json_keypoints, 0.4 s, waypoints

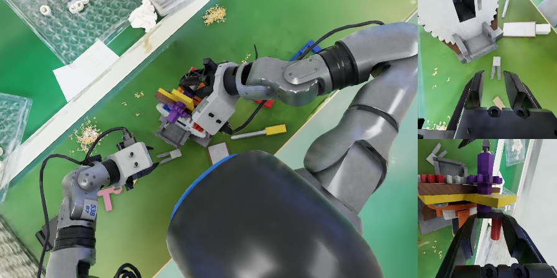R 266 -108 190, 61 40 -68, 67 20 72, 34. L 244 38 71, -16 -69 -71, -93 34 -12, 30. Camera 91 14 765, 14 -13 -98, -69 -72 0
{"right": {"points": [193.0, -156.1, 272.1, 247.9, -113.2, 170.8, 284.1, -102.3, 209.4]}, "left": {"points": [263.1, 120.2, 156.3, 221.2, 46.3, 68.0, 267.6, 29.6, 73.9]}}

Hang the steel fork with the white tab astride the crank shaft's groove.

{"right": {"points": [192.7, -154.7, 272.6, 257.2, -107.0, 182.8, 270.8, -103.0, 196.9]}, "left": {"points": [267.8, 99.5, 144.0, 216.0, 36.0, 52.8, 262.9, 16.6, 53.7]}}
